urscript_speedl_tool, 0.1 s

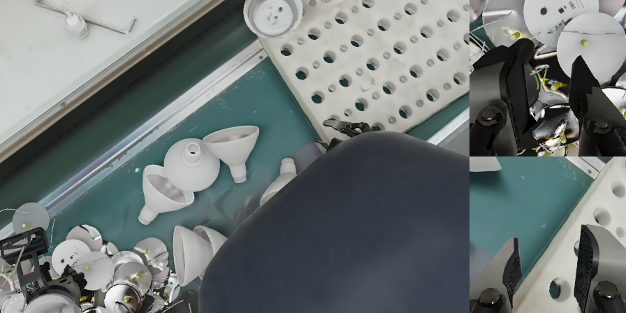R 167 894 190, -69 48 55, 38 -40 83, 35. L -318 914 -68, -28 91 30, 92 16 36, 21. Camera 1049, 0 99 16, 100 0 0

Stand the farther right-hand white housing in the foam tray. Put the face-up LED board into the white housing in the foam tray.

speedl(in_tool([0.004, -0.123, -0.048, -0.03, 0.08, -0.31]), a=5) # right
rq_move(183) # right
speedl(in_tool([-0.023, 0.033, 0.061, 0.05, -0.35, 0.13]), a=5) # left
rq_move(212) # left
